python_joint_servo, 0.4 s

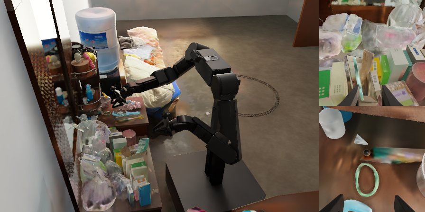R joints -25 37 31 -85 -42 -18 41, 665 -313 65, 77 4 -64, 6 -100 1, 50. L joints 1 -30 -40 129 13 41 -38, 481 148 158, 93 -17 -31, -16 -98 6, 23. Torso joints 80. Base. Camera 792 1467 1254, -20 -80 -56, -97 25 0
right.servo_j([-0.438, 0.646, 0.547, -1.488, -0.741, -0.313, 0.712])
right.gripper.move(0.050)
left.servo_j([0.009, -0.522, -0.704, 2.248, 0.222, 0.719, -0.670])
left.gripper.move(0.023)
torso.move(0.080)
base.move(0.000, 0.000, 0.000)

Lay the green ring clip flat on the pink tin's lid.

right.servo_j([-0.455, 0.630, 0.566, -1.421, -0.745, -0.293, 0.713])
right.gripper.move(0.047)
